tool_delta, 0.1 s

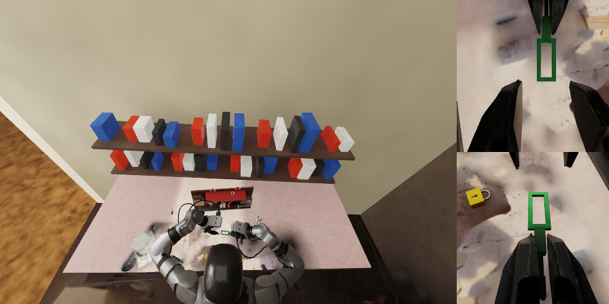R 48 919 313, -76 63 15, 16 -4 99, 8. L -23 897 326, 65 76 -5, -15 7 -99, 38. Camera 1021, 2 72 70, 100 -3 0

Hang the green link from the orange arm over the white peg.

R500500500500500500492 L500502510500498499499
